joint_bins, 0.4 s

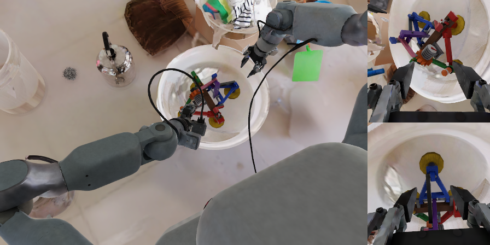R joints 29 39 -107 62 -142 -10 51, 491 -404 220, -1 27 -96, -100 -2 1, 53. L joints -10 -58 81 -112 0 34 18, 392 -111 293, 35 -55 -75, -59 49 -64, 58. Camera 110 68 1198, 28 -14 -95, -44 -90 0

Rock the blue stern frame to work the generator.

done
